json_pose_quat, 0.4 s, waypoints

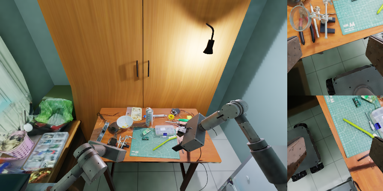R 473 -165 223, 19 43 -88, 92 -40 0, 78. L 458 140 163, 51 -17 -85, -31 -95 0, 78. Base. Camera 79 -1 808, 79 1 -61, 1 -100 0
{"right": {"position": [0.473, -0.165, 0.223], "rotation": [0.131, -0.813, -0.530, -0.203], "gripper": 0.078}, "left": {"position": [0.458, 0.140, 0.163], "rotation": [0.045, 0.949, -0.151, 0.274], "gripper": 0.078}, "base": [0.000, 0.000, 0.000]}

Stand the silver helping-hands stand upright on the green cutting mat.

{"right": {"position": [0.473, -0.166, 0.223], "rotation": [0.131, -0.814, -0.529, -0.203]}, "left": {"position": [0.458, 0.141, 0.163], "rotation": [0.042, 0.948, -0.154, 0.274]}, "base": [0.019, 0.000, 0.000]}
